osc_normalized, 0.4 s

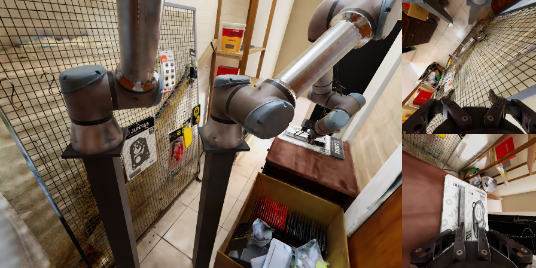R 196 -809 51, 63 -35 -69, 51 -48 71, 32. L 377 153 618, 51 3 -86, -1 100 3, 87. Camera -564 4 563, 83 -20 -53, -18 -98 9

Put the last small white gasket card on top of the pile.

[-0.062, 0.059, 0.014, 0.119, 0.134, -0.003, 0.26, 0.000, 0.000, 0.000, 0.000, 0.000, 0.000, -1.00]
